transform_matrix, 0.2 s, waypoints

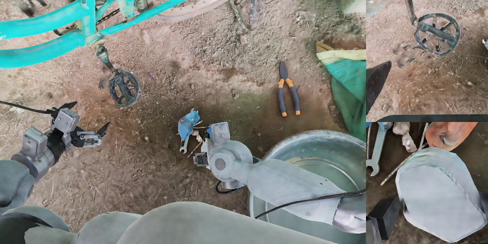R 307 16 23, 17 11 -98, 45 -89 -2, 82. L 290 345 222, 77 -20 -61, -25 -97 0, 101. Camera 100 46 1192, 23 7 -97, 29 -96 0
right matrix: 0.875 0.453 0.172 0.307 0.440 -0.891 0.110 0.016 0.203 -0.021 -0.979 0.023; gripper: 0.082
left matrix: 0.590 -0.246 0.769 0.290 -0.148 -0.969 -0.197 0.345 0.794 0.002 -0.608 0.222; gripper: 0.101

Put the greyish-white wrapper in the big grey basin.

right matrix: 0.876 0.449 0.173 0.309 0.437 -0.893 0.107 0.016 0.203 -0.018 -0.979 0.025; gripper: 0.041
